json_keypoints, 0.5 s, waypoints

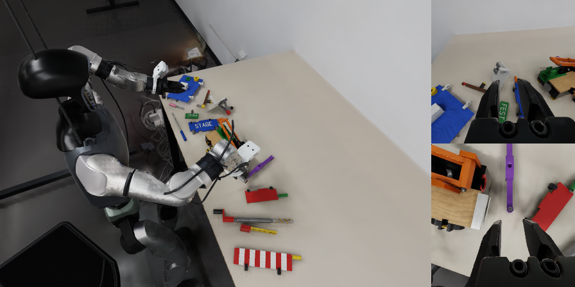R 387 -149 67, 41 14 -90, 34 -94 1, 26. L 323 231 166, 93 -20 -32, -21 -98 0, 22. Camera 117 -545 792, 26 58 -77, 92 -40 0
{"right": {"points": [338.1, -165.4, 174.9, 379.4, -127.4, 66.4, 394.8, -170.4, 66.8]}, "left": {"points": [211.5, 254.6, 204.9, 318.3, 210.4, 166.4, 327.1, 251.0, 166.6]}}

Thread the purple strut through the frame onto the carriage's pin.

{"right": {"points": [352.2, -160.2, 131.4, 395.3, -122.5, 23.5, 410.3, -165.9, 24.0]}, "left": {"points": [211.5, 254.7, 204.9, 318.3, 210.4, 166.5, 327.1, 251.1, 166.6]}}
